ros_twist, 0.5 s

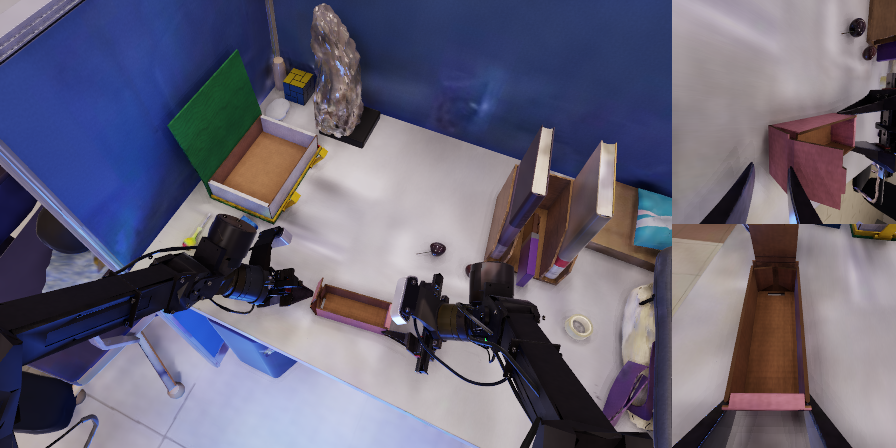R 424 -109 21, 4 81 -58, 100 -4 0, 49. L 426 50 36, 29 -68 -67, -6 -71 70, 26. Camera 166 -77 747, 50 13 -86, 24 -97 0

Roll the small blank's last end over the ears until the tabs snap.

right_twist: {linear: {x: -0.001, y: 0.002, z: 0.000}, angular: {x: 0.00, y: 0.00, z: 0.01}}
right_gripper: {position: 0.040}
left_twist: {linear: {x: -0.002, y: -0.045, z: 0.009}, angular: {x: 0.12, y: -0.01, z: 0.01}}
left_gripper: {position: 0.026}
